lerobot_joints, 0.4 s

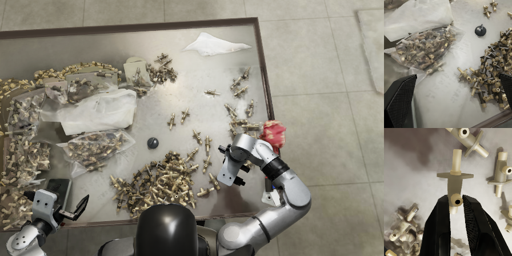R joints -67 -75 62 -4 4 -29 80, 228 -167 54, -12 16 -98, 50 86 8, 12. L joints 37 64 100 -38 -59 85 -64, 161 272 206, 73 -33 -60, -39 -92 3, 82. Camera 61 -49 985, 31 -1 -95, -7 -100 -1
{"right_j1.pos": -66.9, "right_j2.pos": -75.1, "right_j3.pos": 61.6, "right_j4.pos": -3.7, "right_j5.pos": 4.4, "right_j6.pos": -29.4, "right_j7.pos": 80.1, "right_grip.pos": 15, "left_j1.pos": 36.6, "left_j2.pos": 63.7, "left_j3.pos": 100.5, "left_j4.pos": -37.7, "left_j5.pos": -58.7, "left_j6.pos": 85.3, "left_j7.pos": -63.8, "left_grip.pos": 100}

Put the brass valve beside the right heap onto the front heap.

{"right_j1.pos": -68.2, "right_j2.pos": -74.3, "right_j3.pos": 61.5, "right_j4.pos": -9.5, "right_j5.pos": 5.2, "right_j6.pos": -22.3, "right_j7.pos": 80.3, "right_grip.pos": 0, "left_j1.pos": 36.6, "left_j2.pos": 63.7, "left_j3.pos": 100.5, "left_j4.pos": -37.7, "left_j5.pos": -58.7, "left_j6.pos": 85.3, "left_j7.pos": -63.8, "left_grip.pos": 100}
